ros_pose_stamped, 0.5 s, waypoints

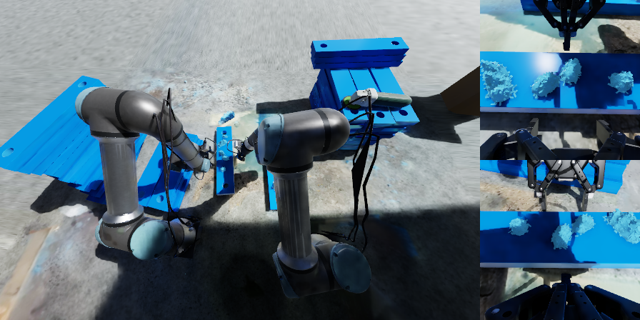R 500 110 29, -8 48 -87, 99 17 0, 0. L 474 271 17, 8 -49 -87, -99 -17 0, 88. Camera 73 -3 940, 41 9 -91, 11 -99 -5
right_pose: {position: {x: 0.5001, y: 0.1101, z: 0.0295}, orientation: {x: -0.623, y: -0.740, z: -0.164, w: 0.194}}
right_gripper: {position: 0.0000}
left_pose: {position: {x: 0.4737, y: 0.2710, z: 0.0167}, orientation: {x: 0.739, y: -0.623, z: 0.195, w: 0.165}}
left_gripper: {position: 0.0876}

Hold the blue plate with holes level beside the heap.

right_pose: {position: {x: 0.4991, y: 0.1167, z: 0.0176}, orientation: {x: -0.623, y: -0.740, z: -0.163, w: 0.195}}
right_gripper: {position: 0.0002}
left_pose: {position: {x: 0.4755, y: 0.2647, z: 0.0066}, orientation: {x: 0.739, y: -0.624, z: 0.195, w: 0.165}}
